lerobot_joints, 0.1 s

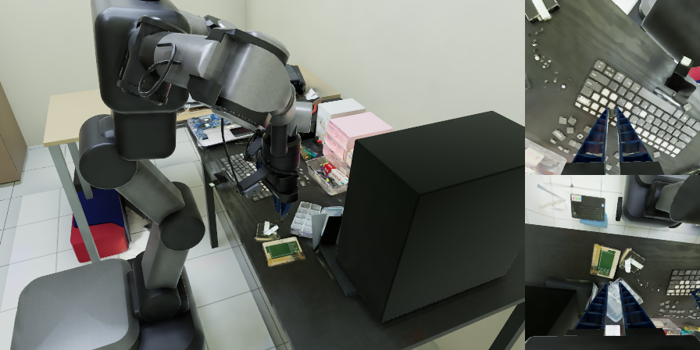R joints -69 -94 94 -129 109 -55 -38, 242 -308 123, 1 0 -100, -14 99 0, 19. L joints -74 20 -83 -73 -97 -67 -18, 299 -29 36, -19 -12 -97, -64 76 3, 14. Camera -76 -990 774, 30 76 -58, 93 -36 0
{"right_j1.pos": -68.8, "right_j2.pos": -93.9, "right_j3.pos": 94.2, "right_j4.pos": -129.4, "right_j5.pos": 109.0, "right_j6.pos": -54.5, "right_j7.pos": -38.2, "right_grip.pos": 18, "left_j1.pos": -73.8, "left_j2.pos": 19.7, "left_j3.pos": -83.3, "left_j4.pos": -73.0, "left_j5.pos": -96.5, "left_j6.pos": -66.8, "left_j7.pos": -18.1, "left_grip.pos": 14}

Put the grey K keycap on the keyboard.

{"right_j1.pos": -68.8, "right_j2.pos": -93.9, "right_j3.pos": 94.2, "right_j4.pos": -129.4, "right_j5.pos": 109.0, "right_j6.pos": -54.5, "right_j7.pos": -38.2, "right_grip.pos": 20, "left_j1.pos": -72.3, "left_j2.pos": 19.5, "left_j3.pos": -81.5, "left_j4.pos": -70.0, "left_j5.pos": -93.2, "left_j6.pos": -72.0, "left_j7.pos": 6.0, "left_grip.pos": 12}
